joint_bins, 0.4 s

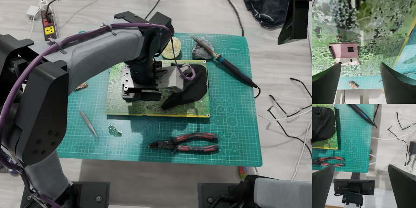R joints -10 86 111 -88 -6 -10, 277 -269 316, 48 2 -88, 3 -100 0, 87. L joints -33 112 81 -60 0 58, 295 70 47, -3 1 -100, -100 3 3, 63. Camera 23 -8 631, 36 1 -93, 1 -100 -1

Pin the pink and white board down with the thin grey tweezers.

123 123 105 147 111 112 253 146 111 113 124 130 41 168
